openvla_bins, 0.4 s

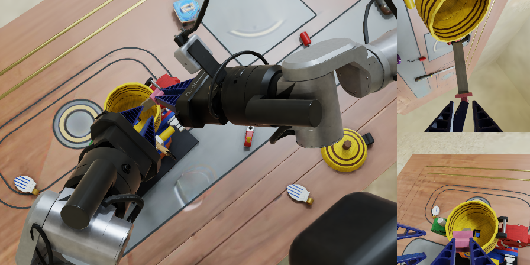R -60 -64 923, -78 -10 61, 50 -69 52, 16. L -90 -27 906, 17 -51 84, -66 -70 -28, 22. Camera 1201, 0 -34 -94

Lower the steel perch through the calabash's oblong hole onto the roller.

112 128 150 123 166 128 0 110 154 118 127 97 156 51
